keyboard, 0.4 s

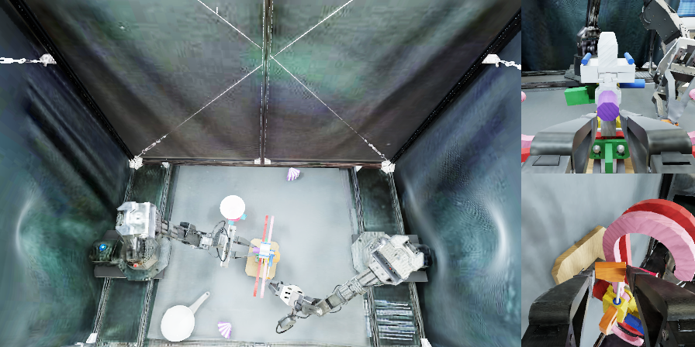R 53 1160 112, -74 55 39, -55 -83 10, 29. L -9 1106 218, 99 2 -17, -17 0 -99, 19. Camera 1240, 1 90 44, 100 -1 0

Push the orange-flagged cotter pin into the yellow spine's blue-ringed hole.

R> d1 f1 w8 x29 L> x11
